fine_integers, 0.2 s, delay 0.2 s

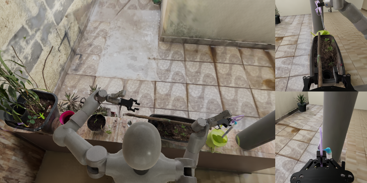R 366 -575 418, 32 -92 -20, -94 -33 2, 4. L 417 52 388, -8 -96 -26, -100 8 0, 34. Camera -141 23 1454, 54 3 -84, 9 -100 2
36562,-57474,41762,16345,-11347,13088,387,41717,5206,38783,13290,-14466,10227,3423

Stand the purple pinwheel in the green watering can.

35799,-58246,40486,16102,-11576,12791,0,41721,5222,38797,13290,-14475,10231,3502
